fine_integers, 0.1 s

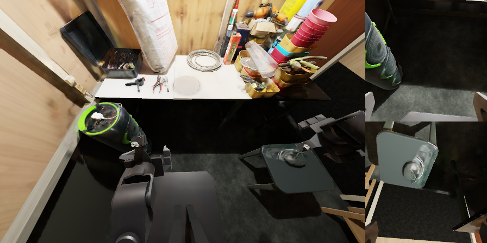R 343 -487 206, 13 -41 -90, 96 29 0, 99. L 320 132 192, 76 6 -64, 9 -100 0, 99. Base. Camera 220 26 568, 51 -3 -86, -2 -100 2
34310,-48696,20601,16472,22127,-3715,9932,32038,13188,19223,-28148,-1231,-13122,9881,0,0,0

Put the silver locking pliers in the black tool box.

34312,-48675,20598,16466,22131,-3693,9932,32049,13174,19229,-28153,-1252,-13148,9881,967,247,0
